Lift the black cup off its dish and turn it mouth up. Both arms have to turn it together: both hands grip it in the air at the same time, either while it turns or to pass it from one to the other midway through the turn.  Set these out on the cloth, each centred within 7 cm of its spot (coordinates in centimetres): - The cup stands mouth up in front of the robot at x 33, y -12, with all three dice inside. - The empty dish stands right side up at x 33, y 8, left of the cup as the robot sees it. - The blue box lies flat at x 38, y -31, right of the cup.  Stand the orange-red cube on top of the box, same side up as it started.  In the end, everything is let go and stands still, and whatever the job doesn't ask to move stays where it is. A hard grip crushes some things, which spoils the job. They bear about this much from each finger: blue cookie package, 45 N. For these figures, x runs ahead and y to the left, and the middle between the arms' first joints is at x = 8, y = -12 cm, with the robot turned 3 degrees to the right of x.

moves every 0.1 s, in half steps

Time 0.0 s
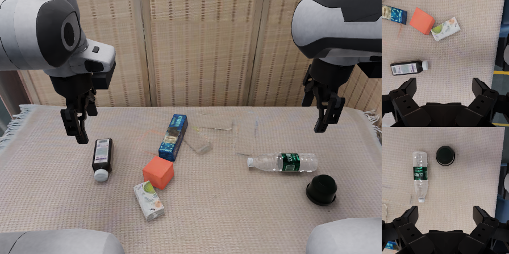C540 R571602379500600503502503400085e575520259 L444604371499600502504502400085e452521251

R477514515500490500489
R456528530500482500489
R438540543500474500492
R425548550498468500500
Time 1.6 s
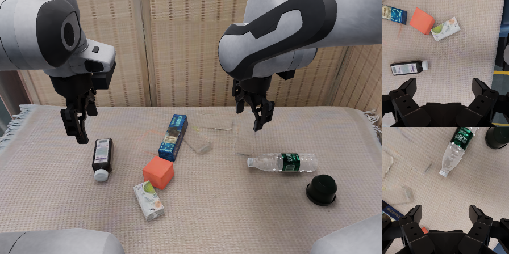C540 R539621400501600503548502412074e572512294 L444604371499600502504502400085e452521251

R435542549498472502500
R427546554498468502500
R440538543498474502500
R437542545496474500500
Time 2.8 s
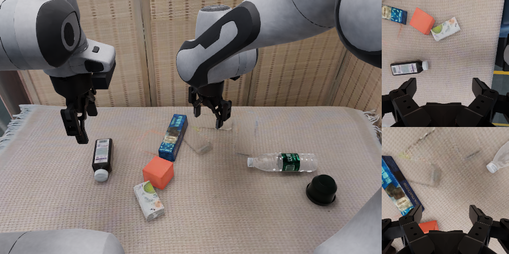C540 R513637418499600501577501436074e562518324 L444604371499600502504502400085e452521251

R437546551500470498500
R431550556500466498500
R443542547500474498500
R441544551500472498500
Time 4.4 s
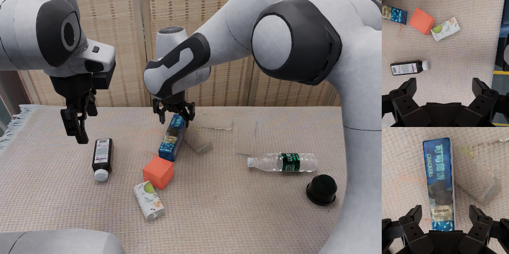C540 R487657437499600501596501472074e548539350 L444604371499600502504502400085e452521251

R494526508498488496500
R494524506498488498500
R492526506498488498500
R494522506498490498500
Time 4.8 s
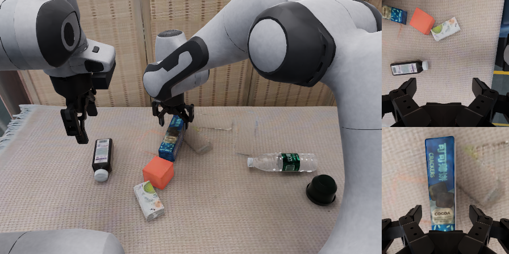C540 R486660437499600500597501476074e548541352 L444604371499600502504502400085e452521251

R496516506500492498500
R498512506500494498500
R498508504500494498500
R498506504500494498500
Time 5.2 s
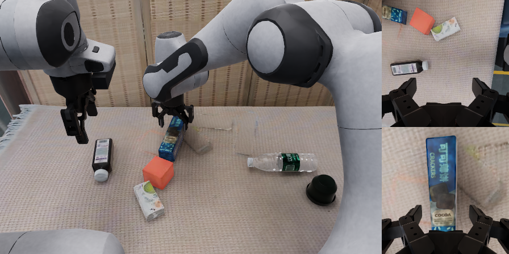C540 R486661438499600500597501477074e547542353 L444604371499600502504502400085e452521251

R498506504
R498506502
R498506500
hold
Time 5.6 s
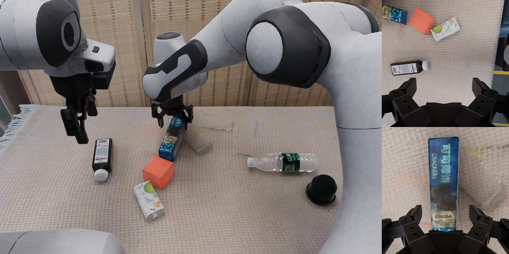C540 R485662438500600500598500479074e547543353 L444604371499600502504502400085e452521251

hold
hold
hold
R502498498
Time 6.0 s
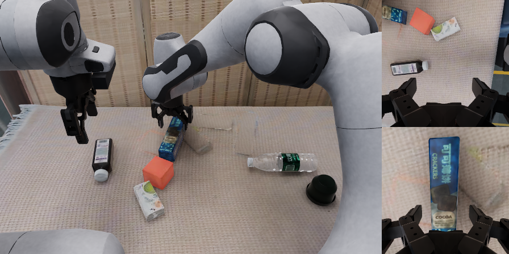C540 R485662438500600500598500479074e547543353 L444604371499600502504502400085e452521251

hold
hold
R499502510
R497504522
R497530524
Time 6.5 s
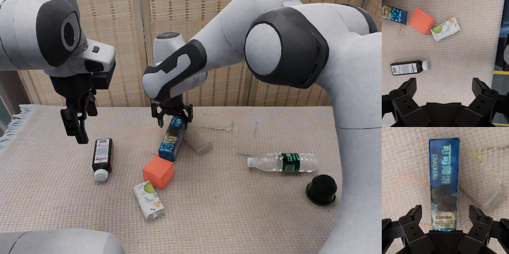C540 R485662439500600500598500479074e547544354 L444604371499600502504502400085e452521251

R495556524
R497578516
R499586512
R497568512
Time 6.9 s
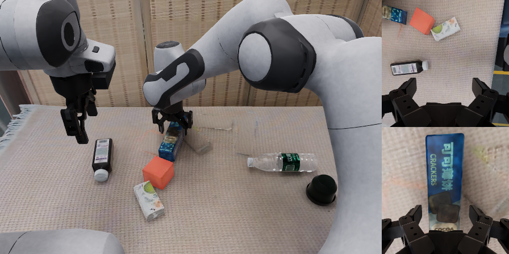C540 R485671439501600498598499480074e546549357 L444604371499600502504502400085e452521251

R497544512
R495520514506502502500
R495504514506502502500
R497500514506502502460
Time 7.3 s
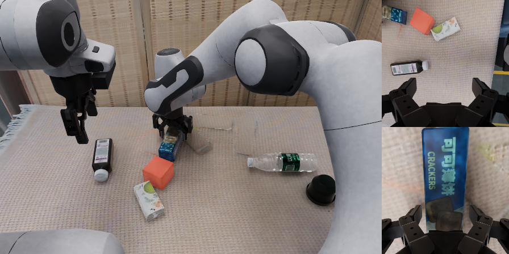C540 R485675440501600498598499480072e545551359 L444604371499600502504502400085e452521251

R497500510506502502460
R500502508506502500460
R500504506504502500460
R500504502502502500460
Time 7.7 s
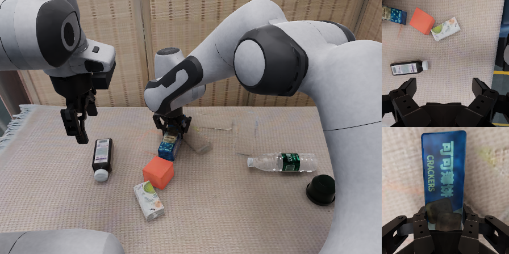C540 R485674441500600499598500480046e545551359 L444604371499600502504502400085e452521251

R502506500502502500460
R502506500502504500460
R502506498500504500460
R502488498
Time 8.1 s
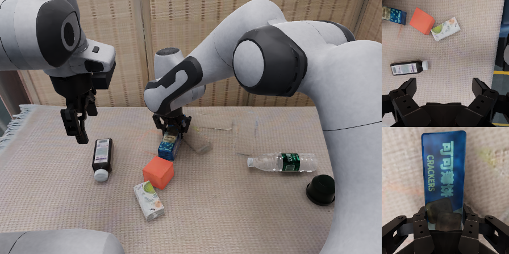C540 R485674441500600500598500480046e544551358 L444604371499600502504502400085e452521251

R502468498
R502438496
R502406496
R502376494
